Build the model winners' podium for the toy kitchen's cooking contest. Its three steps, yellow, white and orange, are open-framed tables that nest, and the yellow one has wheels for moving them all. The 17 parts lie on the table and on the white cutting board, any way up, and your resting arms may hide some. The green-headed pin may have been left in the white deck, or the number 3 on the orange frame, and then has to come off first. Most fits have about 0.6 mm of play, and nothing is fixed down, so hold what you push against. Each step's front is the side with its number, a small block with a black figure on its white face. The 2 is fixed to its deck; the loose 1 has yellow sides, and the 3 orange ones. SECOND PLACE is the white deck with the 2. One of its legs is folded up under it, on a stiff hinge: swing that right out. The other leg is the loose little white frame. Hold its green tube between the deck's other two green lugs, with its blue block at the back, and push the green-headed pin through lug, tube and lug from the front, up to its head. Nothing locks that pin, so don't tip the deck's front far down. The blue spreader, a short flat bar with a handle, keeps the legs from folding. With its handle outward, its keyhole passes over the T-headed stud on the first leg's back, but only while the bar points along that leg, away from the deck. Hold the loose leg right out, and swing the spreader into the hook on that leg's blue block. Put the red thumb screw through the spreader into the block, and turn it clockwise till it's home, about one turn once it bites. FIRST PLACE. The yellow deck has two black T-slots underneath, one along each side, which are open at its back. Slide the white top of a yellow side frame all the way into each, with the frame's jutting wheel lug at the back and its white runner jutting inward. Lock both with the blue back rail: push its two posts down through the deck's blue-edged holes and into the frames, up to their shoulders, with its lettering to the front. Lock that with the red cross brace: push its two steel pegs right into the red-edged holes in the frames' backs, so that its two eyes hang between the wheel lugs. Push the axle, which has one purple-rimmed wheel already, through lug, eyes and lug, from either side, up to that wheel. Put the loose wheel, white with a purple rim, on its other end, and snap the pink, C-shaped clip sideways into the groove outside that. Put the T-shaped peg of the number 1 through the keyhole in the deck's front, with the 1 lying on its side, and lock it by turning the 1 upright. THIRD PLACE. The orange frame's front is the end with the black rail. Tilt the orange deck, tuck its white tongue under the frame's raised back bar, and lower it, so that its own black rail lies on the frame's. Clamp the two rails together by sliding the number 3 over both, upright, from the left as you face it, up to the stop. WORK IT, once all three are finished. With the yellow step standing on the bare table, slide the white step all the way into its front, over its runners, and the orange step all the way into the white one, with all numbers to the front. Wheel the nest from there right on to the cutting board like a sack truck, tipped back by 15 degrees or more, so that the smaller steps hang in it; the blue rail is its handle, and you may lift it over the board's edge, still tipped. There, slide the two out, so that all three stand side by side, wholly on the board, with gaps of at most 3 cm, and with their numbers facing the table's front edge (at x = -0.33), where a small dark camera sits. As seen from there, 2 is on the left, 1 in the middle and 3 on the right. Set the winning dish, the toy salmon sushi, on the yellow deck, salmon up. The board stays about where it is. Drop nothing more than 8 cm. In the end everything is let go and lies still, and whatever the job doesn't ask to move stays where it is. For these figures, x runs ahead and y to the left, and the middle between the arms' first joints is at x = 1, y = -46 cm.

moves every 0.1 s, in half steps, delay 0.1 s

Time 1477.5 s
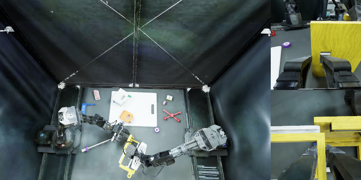C565 R493775277440575527542501591009 L500792301588525459542501591018

R498488512 L493510492
R498486509 L493510492
R498486506 L492510491
R497486503 L492510491
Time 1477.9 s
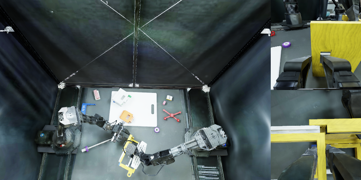C565 R493775279440575527542501591009 L500792301588525459542501591018

R497492503 L493510492
R499498504500500500493 L493510492
R499496502 L493510492
R499494502 L493510492
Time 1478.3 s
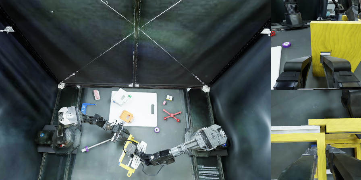C565 R493775279440575527543501590009 L500792301588525459542501591018

R497496500 L492510491
R497492500 L492510494
R497492500 L493510492
R497494500 L495508493
R497494500 L494510495
R497494500 L494508495
R497496500 L494508495
R497494500 L494510495
R497496500 L492510494
R497494500 L495508493
R497494500 L493510492
R497494500 L493510492
R497494500 L497502497
R497494500 L500496500498500499490
R497494500 L500496500
R497494500
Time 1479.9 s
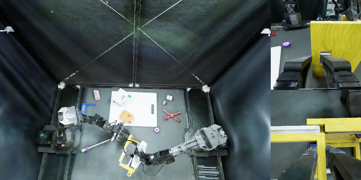C565 R493775279440575527543501590009 L500792301587526459543501590018

R497494500
R497494500
R498496499
R497494500
R497494500 L498504499
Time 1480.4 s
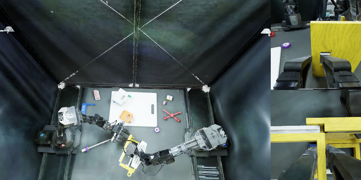C565 R493775279440575527543501590009 L500792301587525458543501590018

R498494499 L498504499
R497494500 L497506497
R497494500 L497508497
R496492499 L497508497
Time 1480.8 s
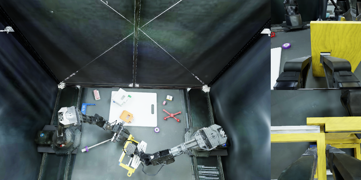C565 R493775279440575527543501590009 L500791301588524458543501590018

R497494500 L497508497
R497494500 L497508497
R497494500 L497508497
R497494500 L497508497
R496494499 L496508499
R497494500 L497508497
R497494500 L497508497
R497494500 L496508499
R498494499 L497506497
R498494499 L497508497
R498494499 L496506499
R498494499 L496506499
R498494499 L497506497
R496496502500502503493 L497506497
R496496505 L497506497
R497498497502502501493 L497508497
R496498492503500503493 L496506499
R495492503503500505493 L496506499
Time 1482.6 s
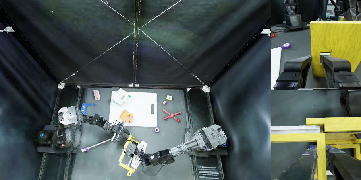C565 R493775280440575528543501590009 L500791301588524458543501590018

R494488513503502505493 L498506499
R499492517 L497508497
R501492521503500503493 L498506499
R502494523 L499506502
